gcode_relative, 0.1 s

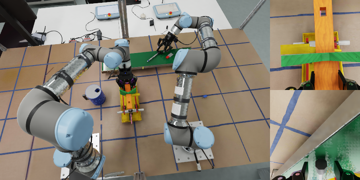R 727 -292 94, -40 59 -70, -83 -56 0, 46. L 355 10 191, -51 0 -86, 0 100 0, 39. Camera -36 -11 1019, 42 -3 -91, -11 -99 -2

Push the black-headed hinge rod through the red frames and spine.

T1 G91 G1 X-0.1 Y0.0 Z0.4 A0.0 B0.0 C0.0 S41.9
T2 G91 G1 X0.0 Y0.0 Z0.0 A0.0 B0.0 C0.0 S0.0
